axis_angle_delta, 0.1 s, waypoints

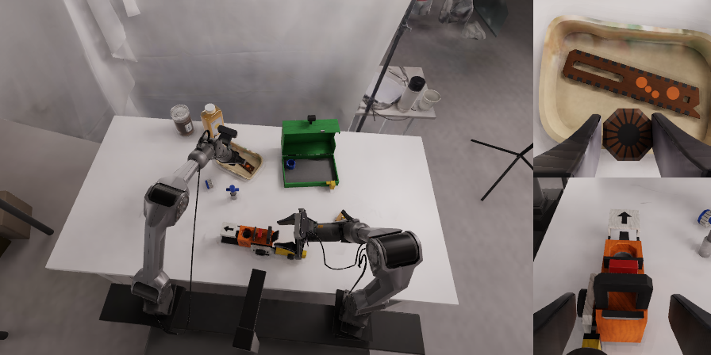R 198 -60 118, 8 89 -45, 100 -8 1, 69. L 514 142 76, 41 -17 -89, -36 -93 1, 34. Camera -150 -30 1059, 51 2 -86, 6 -100 1

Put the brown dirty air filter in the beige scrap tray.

right position: 0.0 0.0 0.0; rotation: -0.90 -0.28 -0.34 0.7; gripper: 6.9
left position: 2.0 1.3 -0.2; rotation: -0.06 -0.58 0.81 5.1; gripper: 0.0
